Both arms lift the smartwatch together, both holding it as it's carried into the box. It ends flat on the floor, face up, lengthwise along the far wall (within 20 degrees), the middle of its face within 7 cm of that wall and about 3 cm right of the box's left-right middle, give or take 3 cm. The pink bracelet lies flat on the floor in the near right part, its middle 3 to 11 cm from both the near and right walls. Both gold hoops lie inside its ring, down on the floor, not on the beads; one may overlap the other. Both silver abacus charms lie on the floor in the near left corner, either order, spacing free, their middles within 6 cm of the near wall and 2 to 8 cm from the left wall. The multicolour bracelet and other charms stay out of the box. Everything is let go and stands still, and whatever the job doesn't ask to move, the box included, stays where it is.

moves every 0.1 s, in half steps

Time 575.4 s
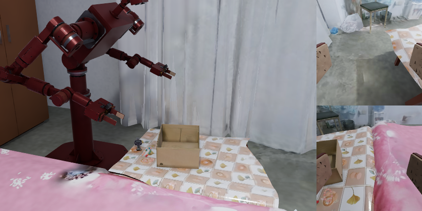C520 R457653616588536469467499406074e324610653 L528654819587539469466501406074e396612860

R497502499e499498498
R495504491494498502500e496494489 L504494499
R487506481487496507500e492488477 L504494499
R478510474481492511500e486480467 L504496499
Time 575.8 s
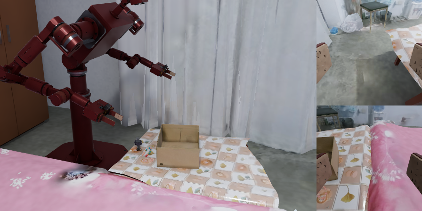C520 R455654613587537468469491405074e323608650 L528654819587539469466501406074e396612860

R471514466475490513500e483472457 L504494499
R466514459469486515500e481464447 L501494497
R462514454462482518500e480456439
R460512448461478520500e481448430
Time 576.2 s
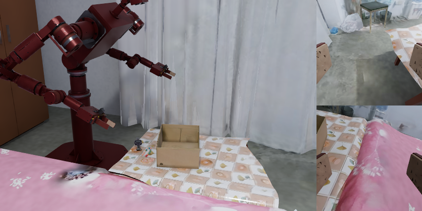C520 R447657604586540468483464408074e319600639 L528654819587539469466501406074e396612860

R460508446455472522500e485440423
R462504446453468523500e491432416
R469502448449462524500e500426411
R474500452447456525500e511422405
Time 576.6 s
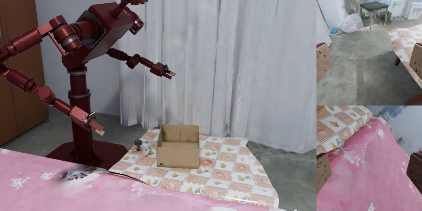C520 R439657593586545474513433427074e318585621 L528654819587539469466501406074e396612860

R480500456448450527500e522416401
R487500462448442527500e536410394
R494502472450436526500e552410395
R500508481453432528500e566414400
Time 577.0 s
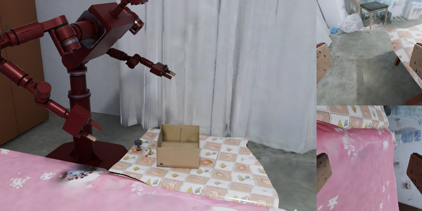C520 R437657586584554490547419465074e324569602 L528654819587539469466501406074e396612860

R502514489455428529500e584420402
R506522498457422528500e600426405
R509530507460418529500e617436411
R511536513462414531500e631446421
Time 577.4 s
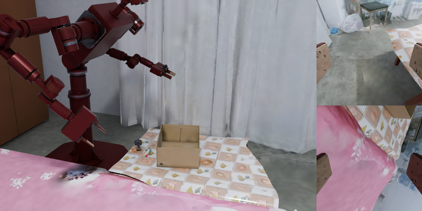C520 R439662585566573516566433534074e348552581 L528654819587539469466501406074e396612860

R511544519466410529500e643460432
R506556528470410530500e653476441
R517552524471410525500e661488457
R517560534475410524500e664506471
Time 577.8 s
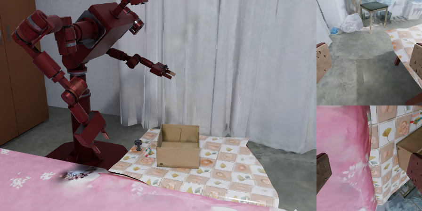C520 R442674591533589531536458583074e380548570 L528654819587539469466501406074e396612860

R519566542476410523500e667522487
R524568549480410520500e665536503
R528570556483412517500e657550518
R534572566484416514500e650562534
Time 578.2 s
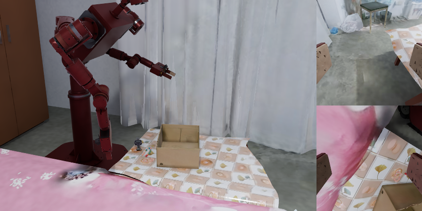C520 R447688602500596527479473594074e413556571 L528654819587539469466501406074e396612860

R539574580486418509500e640570548
R544572593489420504500e628576561
R547568607492424501500e615580572
R546564622495430498500e598582580
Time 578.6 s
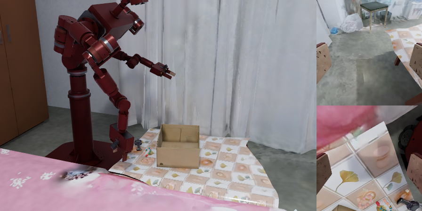C520 R456703623486598515431480569074e439572584 L528654819587539469466501406074e396612860

R543558633496436495500e586582586
R540550643499440490500e573578593
R537542650502446487500e559572594
R532532654503450486500e547568596
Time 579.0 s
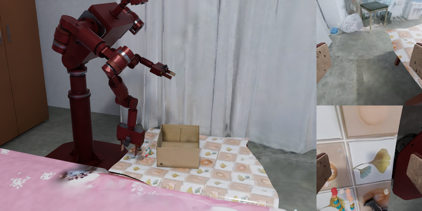C520 R464713654490599509407487533075e453588602 L528654819587539469466501406074e396612860

R527522654505456485500e537560593
R522512649505462485500e528552590
R517506643507468485500e521546584
R512500629508474487500e514538576
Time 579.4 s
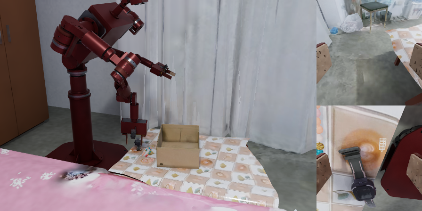C520 R468716685498599513400497506075e459598620 L528654819587539469466501406074e396612860

R509494614506478487500e509530567
R505490596505482490500e507524555
R503490575506488492500e505516543
R504492552504492494500e503510531
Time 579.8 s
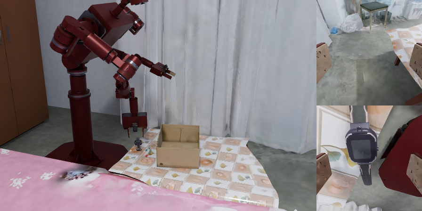C520 R469714702503598517400504495075e460603630 L528654819587539469466501406074e396612860

R504496528e502506518
R503500509e501502510
R502500499
R501500496
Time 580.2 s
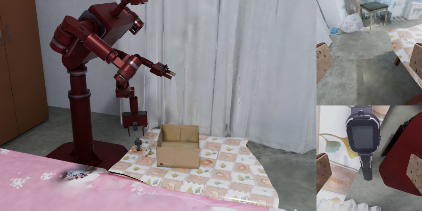C520 R469714706504598518400505493075e460604632 L528654819587539469466501406074e396613860

R501500496
R502500495
R503500497
hold
L499512485499502503500e506506498
L494542441498512507500e519522493
L480576380497524514500e536540487
L461602325496534518500e553554481
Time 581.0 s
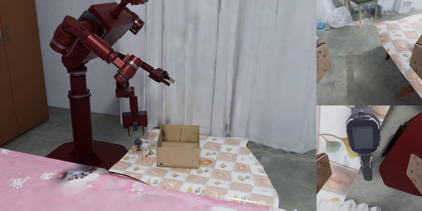C520 R469714706504598518400506493075e460604633 L525663806581543461458497409074e400617858

L438612284501548521500e569564473
L410614265507560519500e582568467
L380610265510566517500e588564462
L360606291517572511500e592556461
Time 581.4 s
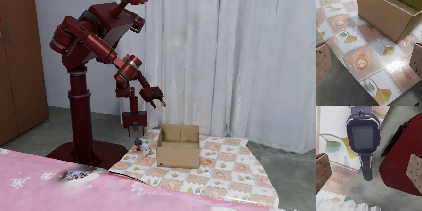C520 R469714706504598518400506493075e460604633 L502690752546557432420493440074e418631850

L350600330521574505500e591548459
L359592378522570501500e584538462
L384582425520560497500e573528466
L418564459518544496500e554518474
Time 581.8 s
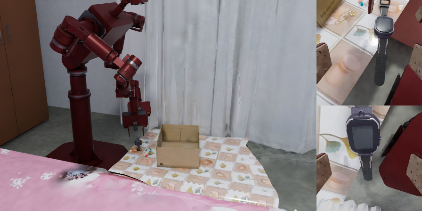C520 R469714706504598518400506493075e460604633 L474709729511568428401498483074e434639843

L453538483511526496500e533510484
L483514493504510499500e513504493
hold
hold
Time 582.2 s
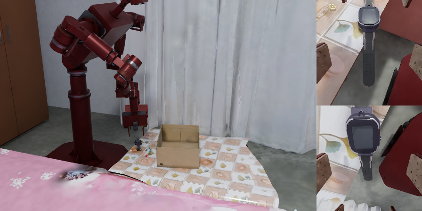C520 R469714706504598518400506493075e460604633 L470712727506571430400500491074e437640842

hold
hold
R504510494499498498486 L503508501500500500466
R508516493499498498486 L503516501500500500466
R506516494500498500495 L502516499500500500489
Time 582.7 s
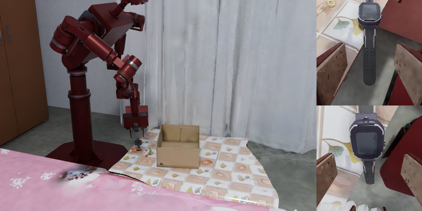C520 R471715705505598518400506492063e460605633 L470715728506571430400500491043e438640841

R503510497 L502508499
R503508497 L502508499
R504512494499498498500 L502512499
R506514494e488516496 L502512499
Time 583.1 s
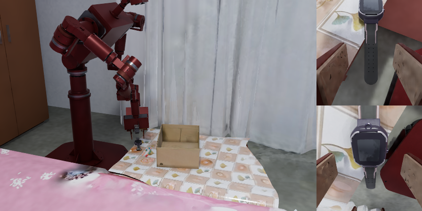C520 R472718704505598518401507491062e459606633 L471717728506571430400500491041e439640841

R504512494e487516494 L502510499
R502508495 L500508500
R502508499 L500508500
R500508500 L500510500
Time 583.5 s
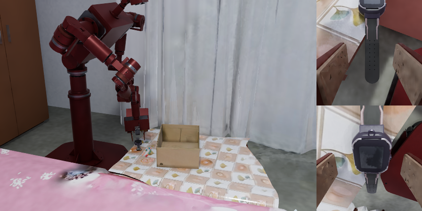C520 R472720703505598517401507491062e458608633 L471719728506571430400500491041e439640841

R498510501 L499508498
R500510500 L499508498
R500508500 L500508500
R500506500 L500506500
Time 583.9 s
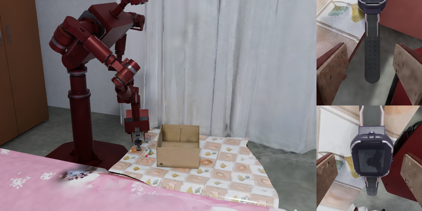C520 R472721703505598517401507491062e457609633 L471721729506571430400500491041e440641840

R500506500e489514498 L500504500
R500506500e489514498 L500506500
R498506501 L500506500
R498504501 L499504498
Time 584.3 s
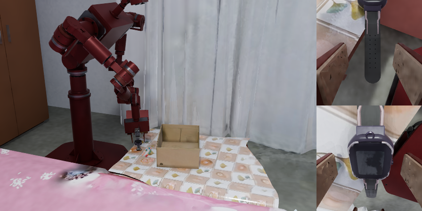C520 R472723703505598518401507491062e455611633 L471722729506571430400500491041e440641840

R500504500 L499504498
R500506500 L500504500
R500506500 L500504500
R500504500 L500504500
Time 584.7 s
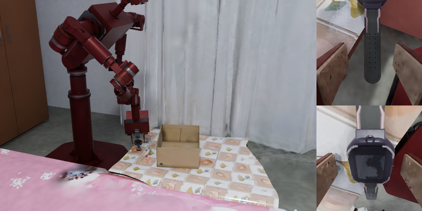C520 R472724703505598517401507491062e455611633 L471723729506571430400500491041e440641839

R500504500 L500504500
R500506500e489512500 L500504500
R500506500e489512498 L499504498
R498504501 L500504500
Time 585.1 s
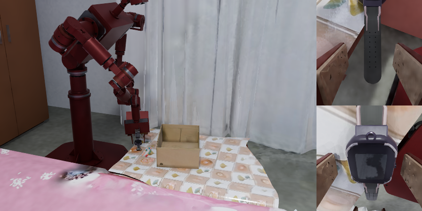C520 R472725704505598518401507491062e454613634 L471724728506571430400500491041e441641839

hold
hold
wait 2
R500500500500498500493
R500500500500498500493
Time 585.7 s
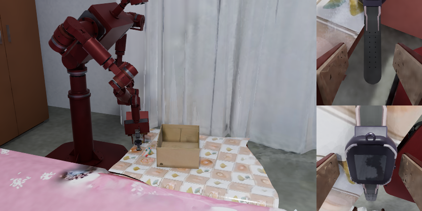C520 R472725704505598518401507490057e454613634 L471724728506571430400500491041e441641839

R500500500500500500485
R500500500500500500485
R500500500500500500485
R500500500500500500485
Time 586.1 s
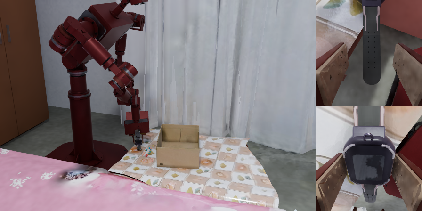C520 R472725704505598518401507490044e454613634 L471724728506571430400500491041e441641839

R500500500500500500485
R500500500500500500493
R500500500500500500493
R500492500511500502493
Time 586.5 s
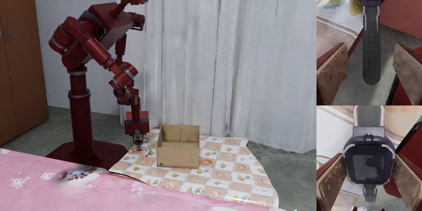C520 R472725704505598519401507490044e453613632 L471724728506571430400500491041e441641839

R501486497523500505490
R502488493525500504490
R502492495526500501490
R501496497515502501490
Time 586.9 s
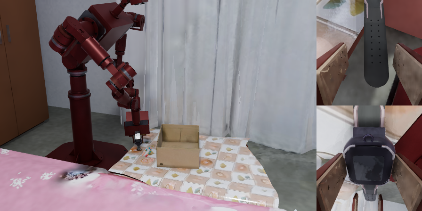C520 R472723702503594535401506491044e452611624 L471724728506571430400500491041e441641839

hold
hold
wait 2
L500500500500498500494
L500500500500498500494
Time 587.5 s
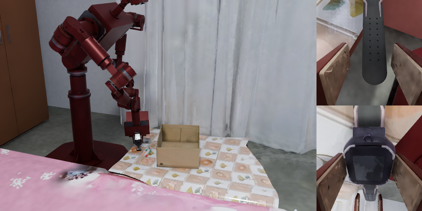C520 R472723702503593536401506492044e451611623 L471724728506571430400500491037e441641839

L499500498500500500489
L500500500500500500489
L500500500500500500489
L500500500500500500489
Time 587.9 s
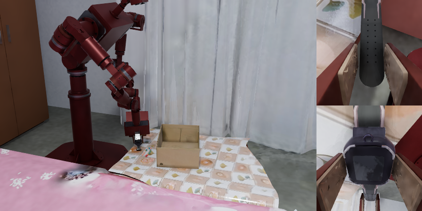C520 R472723702503593536400506492044e451611623 L470724728506571430400500491022e440641839

L500500500500500500489
L500500500500500500489
L500500500500500500490
L500500500500500500494
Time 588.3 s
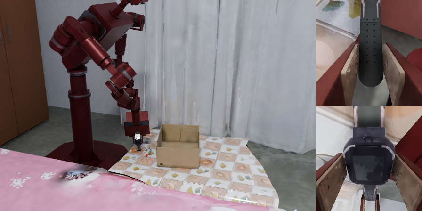C520 R472723702503593536400506492044e451611623 L470724728506571430400500491020e440641839

L500500500500500500494
L500500500500500500494
L500500500500500500504
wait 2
R507480495496500499490 L509480495
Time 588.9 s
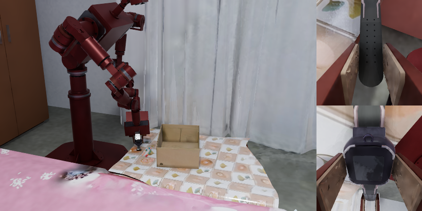C520 R472722702503593535400506492044e452610623 L470723728506571430400500491020e441641839

R516460492493502498490 L517460490501502497500
R528438488492504494490 L527438486501504496500
R533424484489504493490 L536422483500504494500
R538420480489504493490 L542418481502502493500
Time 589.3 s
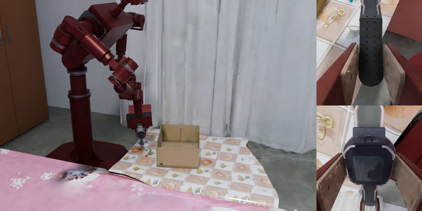C520 R478709699507596529401509494044e456602620 L477710724507572431400503493020e443641839

R541420479490504491490 L543418478502502493500
R547428477492504490490 L547420472503504490500
R551434476497504491490 L553426470505504490500
R556440472500504489490 L560430466507502489500
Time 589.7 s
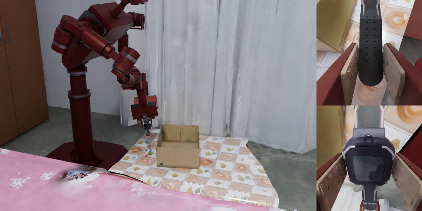C520 R488694695514596524401516496044e460592615 L487695720510574433401510496020e451642834

R559444468502504487490 L563432463509502488500
R561448470502504487490 L562434461509502488500
R563450469504504488490 L564434460508502487500e575492443
R564452466504504488490 L566434459508502487500e584486444
